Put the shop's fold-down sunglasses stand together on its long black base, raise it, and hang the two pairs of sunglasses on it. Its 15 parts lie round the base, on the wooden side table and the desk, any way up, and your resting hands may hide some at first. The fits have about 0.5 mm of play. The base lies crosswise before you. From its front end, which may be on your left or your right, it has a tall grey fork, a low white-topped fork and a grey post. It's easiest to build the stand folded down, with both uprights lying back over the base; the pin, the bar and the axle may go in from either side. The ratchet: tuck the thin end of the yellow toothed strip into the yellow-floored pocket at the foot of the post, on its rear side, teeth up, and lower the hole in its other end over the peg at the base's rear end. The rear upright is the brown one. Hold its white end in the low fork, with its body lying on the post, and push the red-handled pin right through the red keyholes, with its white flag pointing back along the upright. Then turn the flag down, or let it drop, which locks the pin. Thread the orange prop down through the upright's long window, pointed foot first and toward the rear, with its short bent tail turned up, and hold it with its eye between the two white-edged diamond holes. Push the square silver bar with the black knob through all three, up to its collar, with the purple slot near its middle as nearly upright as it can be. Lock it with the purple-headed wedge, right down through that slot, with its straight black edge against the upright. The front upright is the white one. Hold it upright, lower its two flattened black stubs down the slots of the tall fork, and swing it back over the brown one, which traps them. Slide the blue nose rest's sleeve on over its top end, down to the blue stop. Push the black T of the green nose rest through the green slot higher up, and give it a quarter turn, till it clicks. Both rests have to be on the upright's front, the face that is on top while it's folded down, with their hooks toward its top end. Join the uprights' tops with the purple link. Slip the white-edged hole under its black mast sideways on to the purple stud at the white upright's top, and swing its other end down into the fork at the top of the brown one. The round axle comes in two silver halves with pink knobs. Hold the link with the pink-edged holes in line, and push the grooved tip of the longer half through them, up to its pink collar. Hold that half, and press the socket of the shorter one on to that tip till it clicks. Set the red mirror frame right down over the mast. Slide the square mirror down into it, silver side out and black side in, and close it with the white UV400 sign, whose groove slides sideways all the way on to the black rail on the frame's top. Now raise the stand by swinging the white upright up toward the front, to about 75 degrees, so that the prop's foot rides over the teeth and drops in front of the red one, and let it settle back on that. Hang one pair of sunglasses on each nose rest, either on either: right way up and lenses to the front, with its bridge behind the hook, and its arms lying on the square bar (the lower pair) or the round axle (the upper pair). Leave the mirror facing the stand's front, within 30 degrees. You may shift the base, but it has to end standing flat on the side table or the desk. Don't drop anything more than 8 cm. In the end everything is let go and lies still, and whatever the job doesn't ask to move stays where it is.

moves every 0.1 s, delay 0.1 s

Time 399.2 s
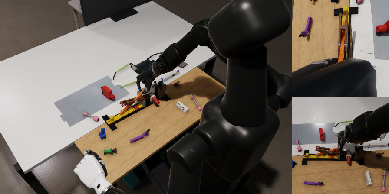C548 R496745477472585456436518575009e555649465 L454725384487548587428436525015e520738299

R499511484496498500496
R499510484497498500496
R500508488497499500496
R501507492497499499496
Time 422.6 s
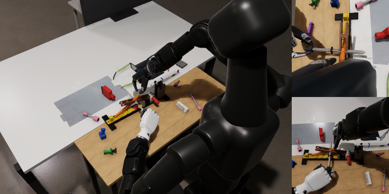C548 R492741474474587457437518575017e552647460 L501751451475541588577453544015e484744340

L495500507
L495500508
L497499506
L497499506
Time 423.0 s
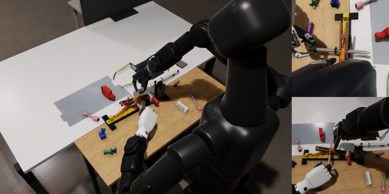C548 R492741474474587457437518575017e552647460 L500751453475541588577453544015e483744342

L496499506
L497499506
L498499503
hold
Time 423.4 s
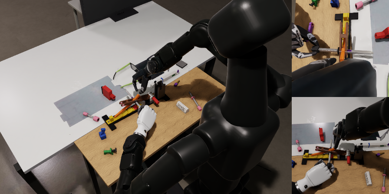C548 R492741474474587457436518575017e552647460 L499751454475541588577453544015e483743343

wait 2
L500500501500500499519
L500499501500500499519
L500500501500500500512
L501500500500500500505
